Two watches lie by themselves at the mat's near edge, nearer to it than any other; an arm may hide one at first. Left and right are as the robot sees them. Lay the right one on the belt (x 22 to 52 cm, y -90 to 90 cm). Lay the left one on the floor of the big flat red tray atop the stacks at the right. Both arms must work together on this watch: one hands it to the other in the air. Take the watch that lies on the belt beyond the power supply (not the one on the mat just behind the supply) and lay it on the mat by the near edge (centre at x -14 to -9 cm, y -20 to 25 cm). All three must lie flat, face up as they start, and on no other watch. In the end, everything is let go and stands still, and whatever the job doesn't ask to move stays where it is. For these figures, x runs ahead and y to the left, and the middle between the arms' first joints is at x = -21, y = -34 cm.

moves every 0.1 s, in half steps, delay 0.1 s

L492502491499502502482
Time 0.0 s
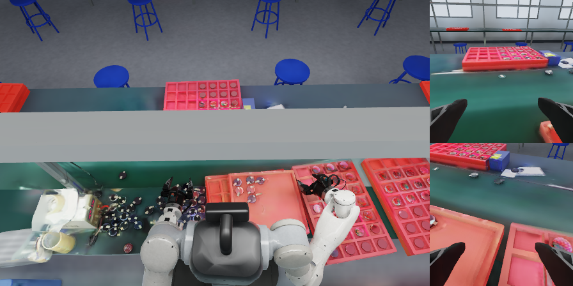C558 R604798383468559574592502539083e580785277 L453796382511527596599497489082e441770242

L483504481497504501482
L462510458494508503489
L445514439491512504500
L426522416487516506500
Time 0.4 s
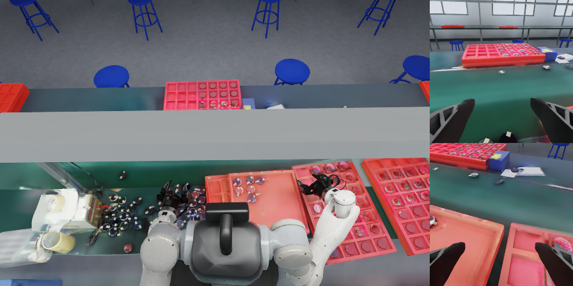C558 R604798383468559574592502539083e580785277 L448797376516530594599498484065e438764237

L415526403486518508500
L406534395483520509500
L404534394482520508500
L400532392483518509500
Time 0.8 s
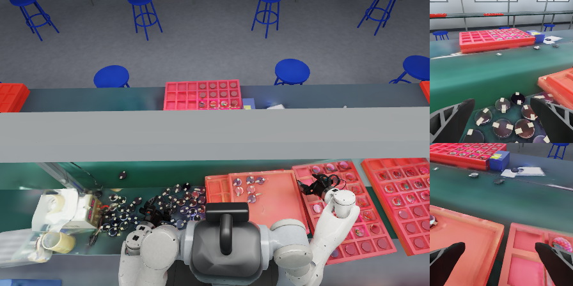C558 R604798383468559574592502539083e580785277 L432802356528539587595500469065e432746229

L400532392483518509500e504470489
L400534392482518508500e505494496
L397532397486516508500
L405536404489514507500
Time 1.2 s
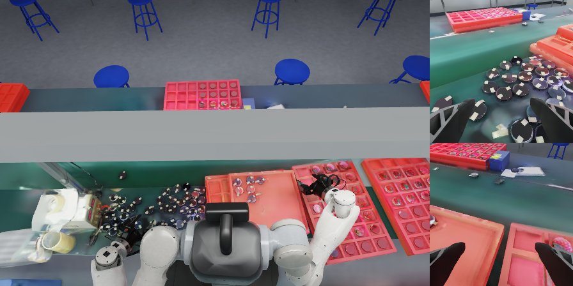C558 R604798383468559574592502539083e580785277 L413808334539550577589500455065e430739227

L411540405488510505500e489520512
L421542416491506504500e498538512
L426542428
L435544433
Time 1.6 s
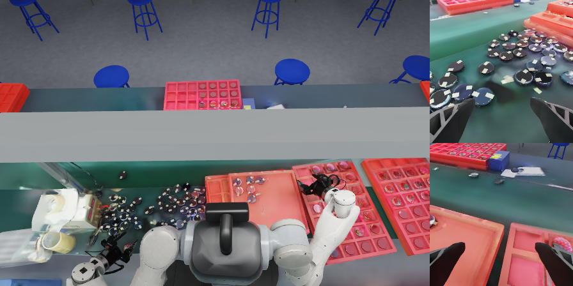C558 R604798383468559574592502539083e580785277 L396816316543556570585500447065e426742229

L439544437497498501500
L457534455
L471524470
L489512487
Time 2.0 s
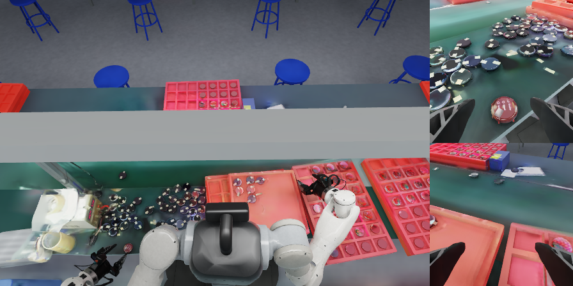C558 R604798383468559574592502539083e580785277 L386823305543558570585500448065e422745233

L498504496e489492503
Le490490501
hold
hold
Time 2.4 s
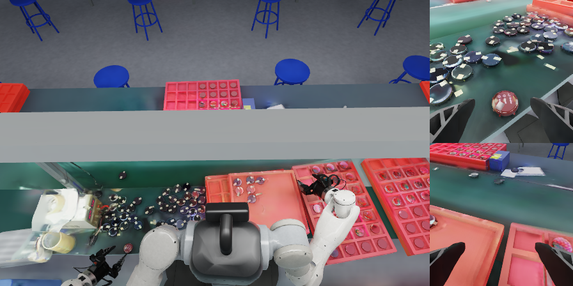C558 R604798383468559574592502539083e580785277 L385824304542557570585500448065e421745233

hold
L502512504
L507522508
L513538514
L516546516
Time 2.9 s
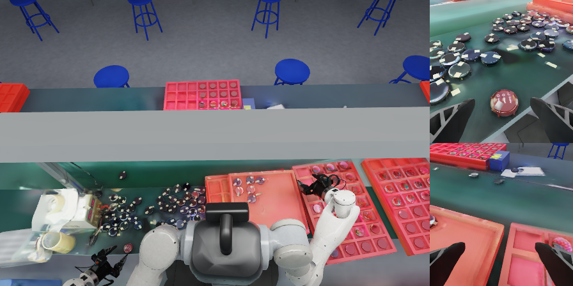C558 R604798383468559574592502539083e580785277 L386827305542558570585500448065e421746234

L513538514e486510513
L506526510e485500510
L504520505
L504518505
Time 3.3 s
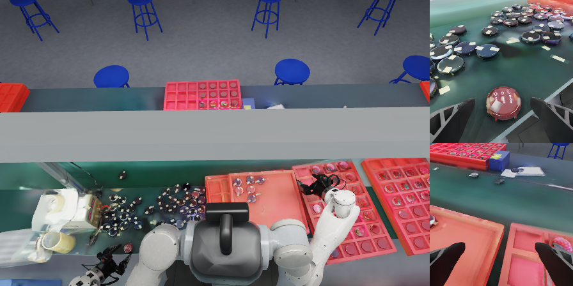C558 R604798383468559574592502539083e580785277 L388834307542557570585500448065e419748236

L501510505500500500460
L501504503500500500460
L500502500500500500474
L500500500500500500487
